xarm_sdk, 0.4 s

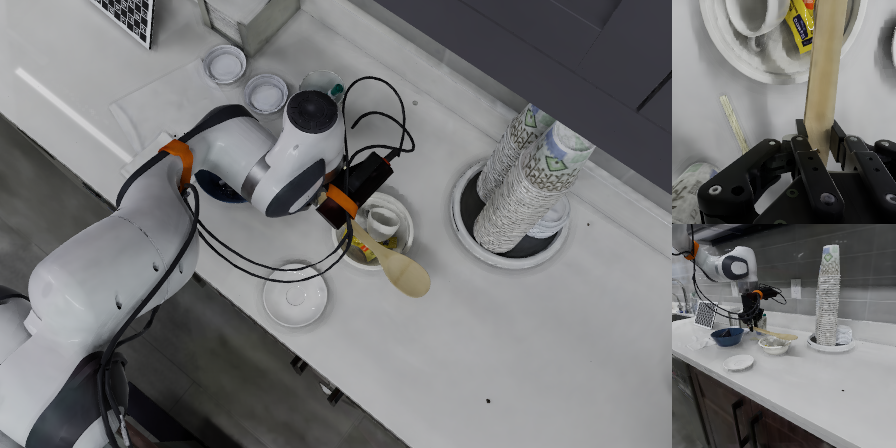R 644 10 106, 2 2 -100, -100 9 -2, 25. Camera 344 -266 1192, 24 19 -95, 61 -79 0
arm.set_servo_cartesian([643.5, 10.3, 105.6, -178.8, 1.2, -94.9])
arm.set_gripper_position(237)

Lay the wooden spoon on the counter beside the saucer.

arm.set_servo_cartesian([640.1, 4.9, 108.5, -179.9, -0.2, -94.4])
arm.set_gripper_position(3)
